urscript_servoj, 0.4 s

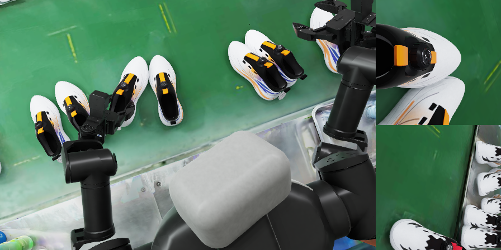R joints -8 -17 -34 -114 28 53 82, 481 -447 221, 75 32 -58, 37 -93 -3, 92. L joints 3 21 -7 -120 -5 60 -37, 458 173 59, 56 -43 -71, -61 -79 1, 62. Camera 143 44 1113, 14 -5 -99, -34 -94 0
servoj([-0.1443, -0.3003, -0.5963, -1.9946, 0.4818, 0.9249, 1.4237]) # right
rq_move(0) # right
servoj([0.0511, 0.3738, -0.1219, -2.0921, -0.0923, 1.0395, -0.6484]) # left
rq_move(85) # left

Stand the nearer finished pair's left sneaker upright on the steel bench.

servoj([0.0210, 0.3897, -0.1212, -2.1753, -0.0892, 1.1355, -0.6665]) # left
rq_move(197) # left
